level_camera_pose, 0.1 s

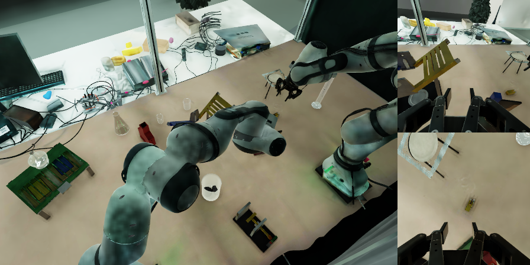R 453 971 973, -16 98 11, 81 19 -55, 50. L 213 908 751, -15 58 80, 95 -15 28, 40. Camera 1154, 0 80 60, 100 0 0
R613743493484598511581519445050 L553727438485558580595485528040

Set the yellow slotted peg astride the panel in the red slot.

R612748495494599513579513440050 L542723432485563576595488528040
